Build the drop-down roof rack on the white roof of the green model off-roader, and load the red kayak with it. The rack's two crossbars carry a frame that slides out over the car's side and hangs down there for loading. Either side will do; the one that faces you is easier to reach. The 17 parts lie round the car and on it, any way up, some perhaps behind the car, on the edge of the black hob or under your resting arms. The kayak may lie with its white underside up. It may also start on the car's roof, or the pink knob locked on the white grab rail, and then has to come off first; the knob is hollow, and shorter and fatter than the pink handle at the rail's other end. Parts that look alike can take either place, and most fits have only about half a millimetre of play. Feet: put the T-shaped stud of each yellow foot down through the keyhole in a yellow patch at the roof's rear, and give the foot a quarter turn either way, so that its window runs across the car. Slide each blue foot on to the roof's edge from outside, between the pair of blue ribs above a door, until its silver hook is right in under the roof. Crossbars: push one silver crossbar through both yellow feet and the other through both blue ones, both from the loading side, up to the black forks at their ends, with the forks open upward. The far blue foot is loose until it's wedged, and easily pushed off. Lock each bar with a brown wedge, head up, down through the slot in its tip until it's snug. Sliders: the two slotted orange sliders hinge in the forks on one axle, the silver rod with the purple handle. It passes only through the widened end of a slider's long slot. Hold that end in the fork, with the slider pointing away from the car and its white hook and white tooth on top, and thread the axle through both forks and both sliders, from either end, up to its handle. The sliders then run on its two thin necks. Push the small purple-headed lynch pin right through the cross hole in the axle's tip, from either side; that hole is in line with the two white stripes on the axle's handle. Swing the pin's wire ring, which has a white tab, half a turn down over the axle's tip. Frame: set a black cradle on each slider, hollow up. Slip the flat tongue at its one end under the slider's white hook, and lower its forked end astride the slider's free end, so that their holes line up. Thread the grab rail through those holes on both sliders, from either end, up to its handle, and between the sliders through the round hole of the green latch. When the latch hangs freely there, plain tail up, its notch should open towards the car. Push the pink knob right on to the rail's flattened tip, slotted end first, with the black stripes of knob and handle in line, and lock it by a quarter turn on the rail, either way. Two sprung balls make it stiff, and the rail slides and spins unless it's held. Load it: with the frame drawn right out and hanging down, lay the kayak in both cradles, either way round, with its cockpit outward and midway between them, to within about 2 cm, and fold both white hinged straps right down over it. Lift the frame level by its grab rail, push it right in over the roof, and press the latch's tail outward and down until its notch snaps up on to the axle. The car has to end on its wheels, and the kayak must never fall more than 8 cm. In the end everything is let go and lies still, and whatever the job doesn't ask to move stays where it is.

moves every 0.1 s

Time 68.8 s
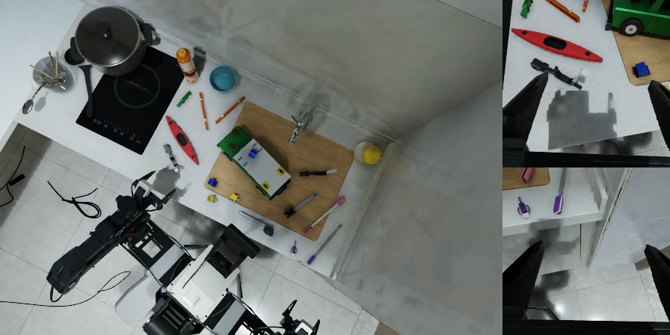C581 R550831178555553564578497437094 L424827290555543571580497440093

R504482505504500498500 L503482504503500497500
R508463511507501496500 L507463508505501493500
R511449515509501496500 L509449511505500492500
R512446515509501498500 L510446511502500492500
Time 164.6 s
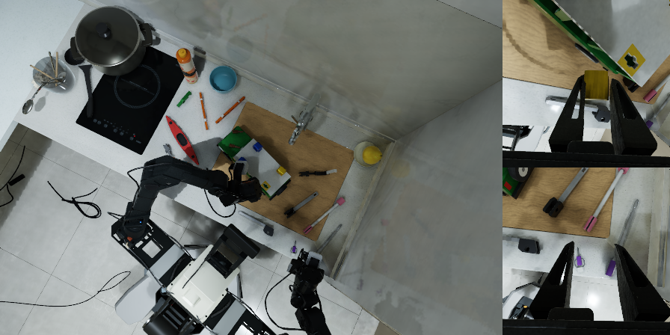C581 R550818228524571566594501465036 L503831284538589525593465486020

L512491500514512501490
L512492500514511501490
L512492500514511501490
L512492500514511501490
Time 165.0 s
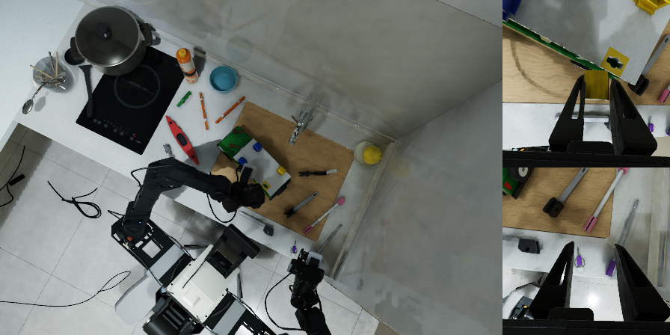C581 R550818228524571566594501465036 L506828285540584537589473464020

L513492500514511500490
L512493500513511500490
L511494500513511501490
L511494501514511500490
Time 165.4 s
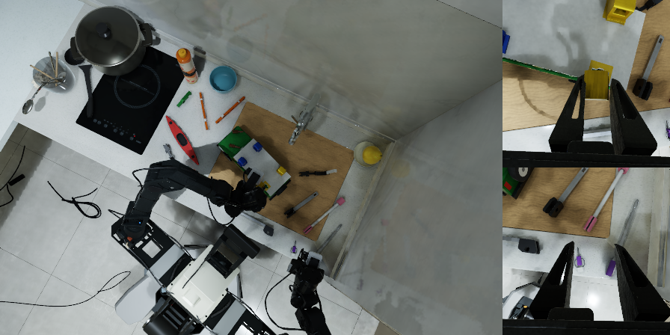C581 R550818228524571566594501465036 L511825286546576546582484444020

L511495501514510500490
L509497502514510501490
L510499502513510501490
L506500501507505500490
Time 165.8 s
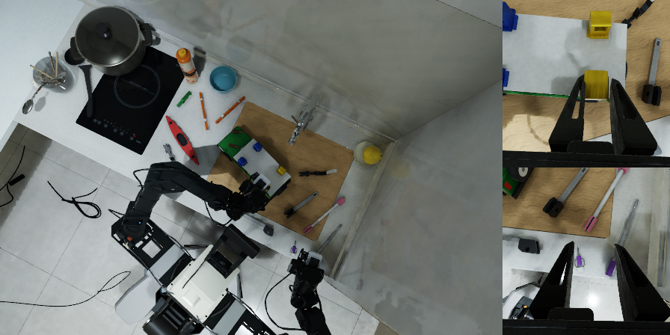C581 R550818228524571566594501465036 L515824287552567552572497431020

L503504500503502499490
L502505501
L502508501502501500490
L503508501503502500490
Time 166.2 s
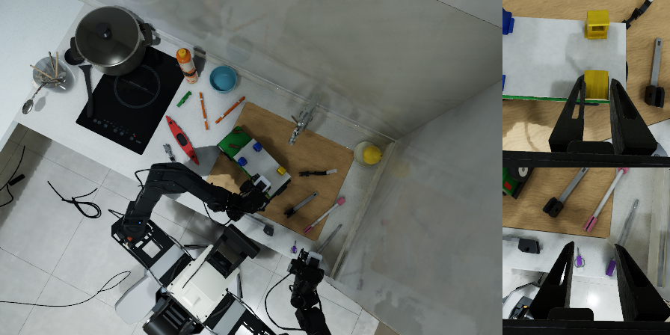C581 R550818228524571566594501465036 L515826287554565553571499429020

L503508500502502500490
L501505500
L501502501
hold
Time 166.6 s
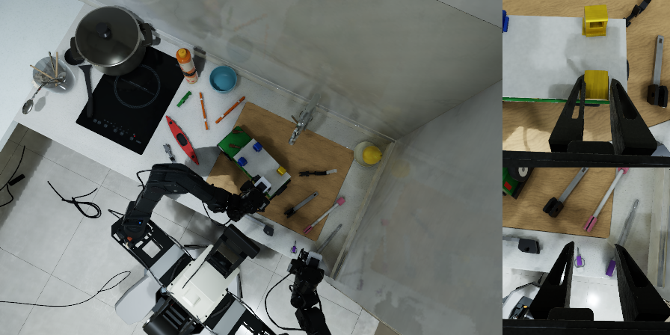C581 R550818228524571566594501465036 L516827287555565553570500428020

hold
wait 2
L500501500501500500490
L499502500502499500490
L499504500
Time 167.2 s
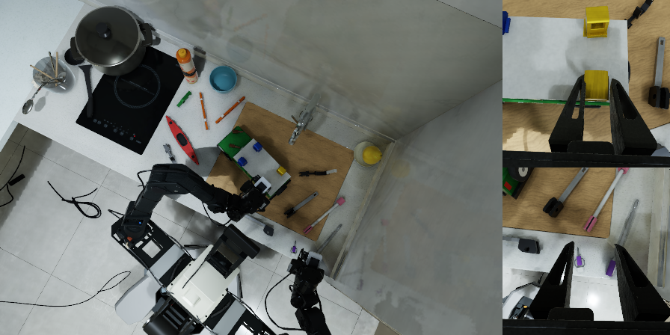C581 R550818228524571566594501465036 L516828287554564554570501429020

L499505499
L501503500
L502502501
L501501501
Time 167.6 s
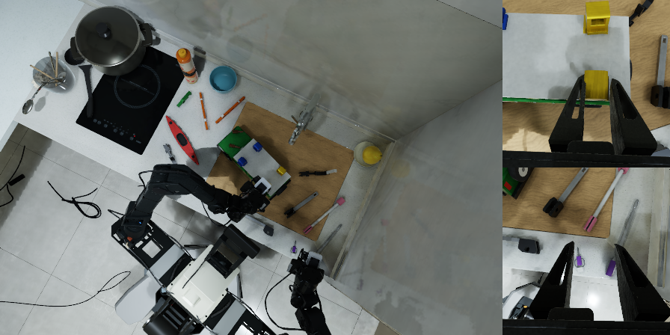C581 R550818228524571566594501465036 L516829287554564555570502429020

hold
L499499500
L498498499499500499490
L500500500
L502502501
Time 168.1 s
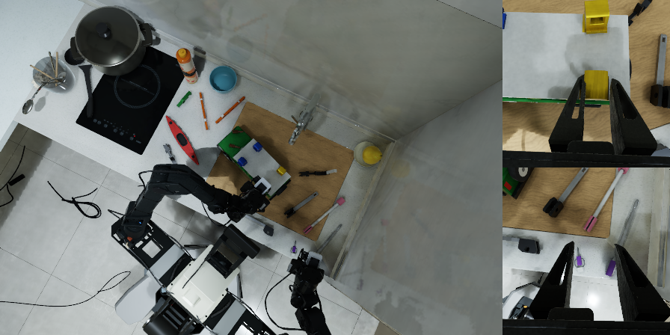C581 R550818228524571566594501465036 L516829287554564554570501429020

L501504501
L500505500500500501490
L500504500
L500504500
L500504500
L500504500
L500504500
L500504500
L500504500
L500504500
L500504500
L500504500
L500504500
L500504500
L500504500
L500501501500500500490
L500497501
